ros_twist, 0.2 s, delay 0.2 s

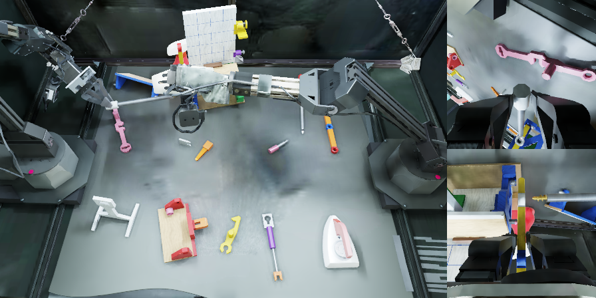R 221 128 146, 67 13 -73, -19 98 1, 10. L 179 339 89, -34 -59 -73, 83 19 -53, 19. Camera -428 0 810, 54 2 -84, 2 -100 -1

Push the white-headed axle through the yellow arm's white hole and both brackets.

right_twist: {linear: {x: 0.005, y: -0.004, z: 0.005}, angular: {x: 0.00, y: 0.00, z: 0.00}}
right_gripper: {position: 0.000}
left_twist: {linear: {x: 0.000, y: 0.000, z: 0.000}, angular: {x: 0.00, y: 0.00, z: 0.00}}
left_gripper: {position: 0.000}
